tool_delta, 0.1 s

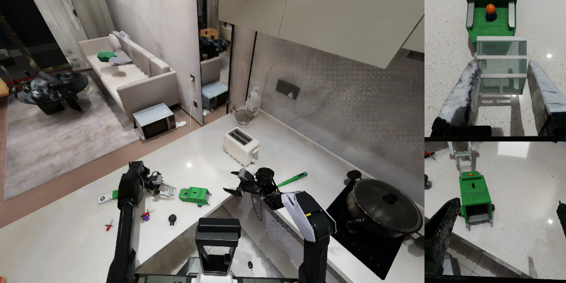R 82 749 460, -85 29 44, 44 -6 90, 89. L -241 899 492, 86 49 -11, -15 4 -99, 44. Camera 966, 0 72 70, 100 0 0

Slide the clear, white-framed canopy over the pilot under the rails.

R446487559515499499499 L501500508499502499486
